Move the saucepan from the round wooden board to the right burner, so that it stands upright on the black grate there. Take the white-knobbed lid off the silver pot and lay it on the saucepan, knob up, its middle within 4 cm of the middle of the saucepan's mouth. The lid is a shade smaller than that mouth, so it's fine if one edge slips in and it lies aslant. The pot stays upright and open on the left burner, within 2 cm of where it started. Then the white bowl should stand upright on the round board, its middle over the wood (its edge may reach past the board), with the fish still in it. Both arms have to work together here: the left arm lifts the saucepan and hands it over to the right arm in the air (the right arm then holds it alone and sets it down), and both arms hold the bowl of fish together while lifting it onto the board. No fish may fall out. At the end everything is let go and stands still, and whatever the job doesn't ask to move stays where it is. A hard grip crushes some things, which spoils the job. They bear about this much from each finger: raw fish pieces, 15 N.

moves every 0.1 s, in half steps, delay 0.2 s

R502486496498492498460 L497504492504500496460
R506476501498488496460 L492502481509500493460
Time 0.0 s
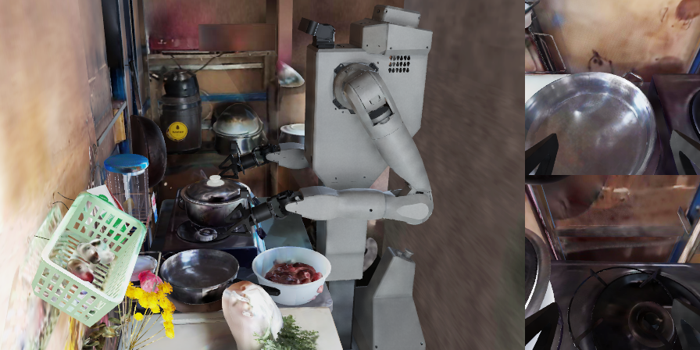C520 R456682763406534491490500599082e615676774 L471687641407536491491501600082e628675661

R512448497500474496471 L486506460517502486468
R517432496501464494492 L477506445522504482488
R517426488501458492500 L472508437520504480500
R518432484503460492500 L470508439520504478500
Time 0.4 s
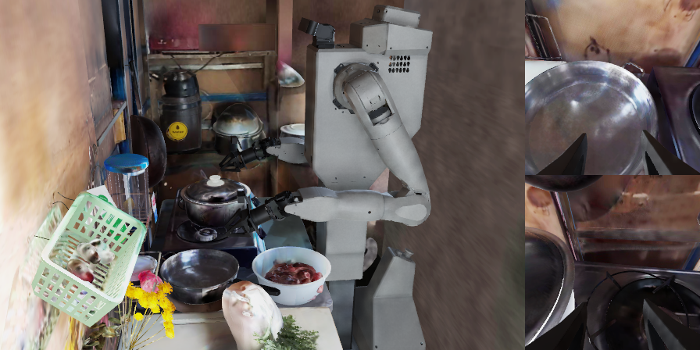C520 R459673760411536473472503596044e613675783 L470690635411546498492490599042e623677658

R517438472505460494500 L468512439519506474500
R518446464506458497500 L468512435517506474500e428512411
R520458456507458495500e441474613 L466514432513508473500e455476309
R519464454509458495500e431470610 L471518427507508471500
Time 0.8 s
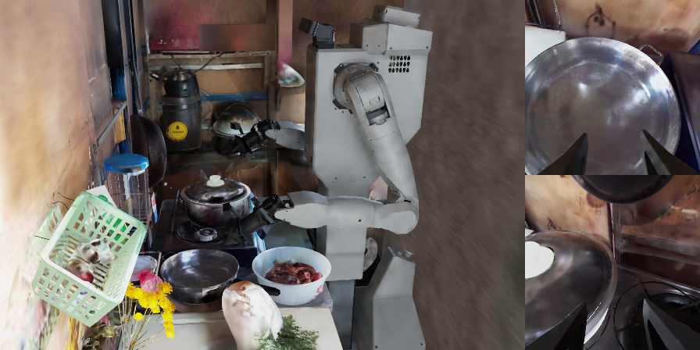C520 R464660753425540447444505583045e605673803 L465695624422562510493475597042e612680646

R524474440511456495500e422466603 L476532421506512460500e456402208
R525476432512454497500e410466596 L471542409507514450500e431368182
R526484424514454497500e399464586 L469550386504516442500e403334163
R524488422514456499500e388466573 L467556368501518434500e374298150
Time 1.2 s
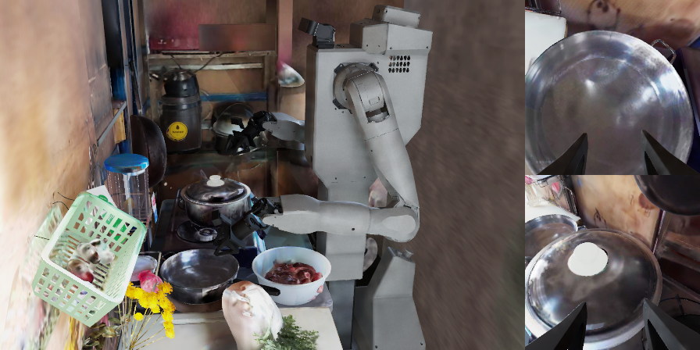C520 R470655740446545429422504563045e591668820 L462697619428568515494472596042e607677626

R520490424514456499500 L466564352495520425500e348264147
R515492427516458500500 L468570332492522417500e320230149
R513494425516458500500e366472529 L475566323488518418500e314214168
R521494414516454500500e354470518 L481562307484514420500e315212194
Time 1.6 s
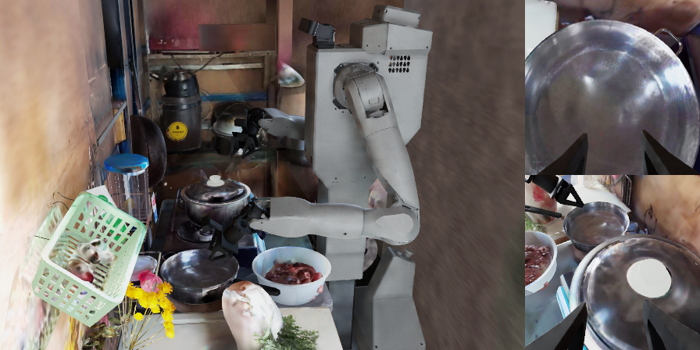C520 R478653722472552419406502534045e571662831 L457702619438575524500469595042e598668604

R515494425514458501500e366470511 L492552298483508426500e334220224
R510494435514464501500e377472506 L501542291480502434500e355230255
R502496458512476503500e407476503 L509532288480496442500e382254289
R494496477508486503500e440484502 L515522290479492450500e405280322
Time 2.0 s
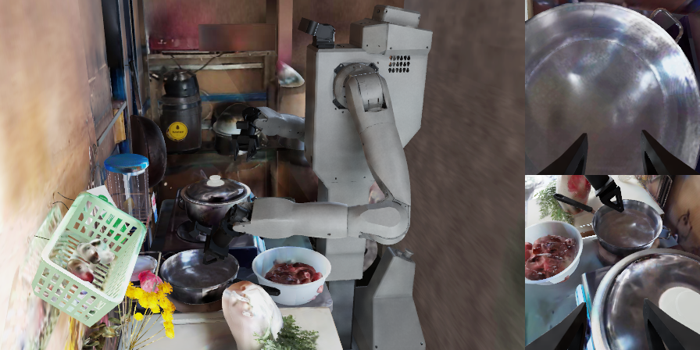C520 R482653712487555418401502517045e558660833 L454706621450581530506468595042e588658589

R484494496504496502500e468490501 L518512299480488458500e426308352
R481496506 L516504319481486466500e447338382
R489504507 L513496345484486474500e462370412
R491504505 L506486376485488484500e476406439
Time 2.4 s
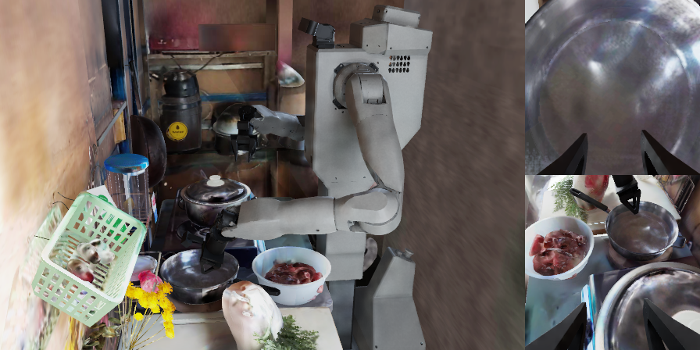C520 R482652709493557418400500509045e549658833 L455711608465590527501472596042e579641573

R491504505 L498480417490492495500e487442465
R496502504 L489478467
R498502502 L492492501
L500500520
